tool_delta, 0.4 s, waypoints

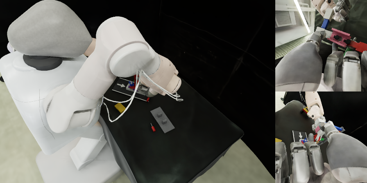R -7 666 616, -77 10 62, -5 -99 11, 31, tips -47 -77 199, -43 -115 198, -22 -78 97, -3 -80 91, 16 -85 80. L -28 710 747, 27 -41 -87, 81 58 -2, 33, tips -45 76 196, -43 118 197, -25 78 97, -3 80 93, 15 86 83. Camera 950, -1 79 61, 100 1 0

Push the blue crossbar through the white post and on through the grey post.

R508491514500499500503t500500500i500500500 L500500500500500500502t500500500i500499500m500500500
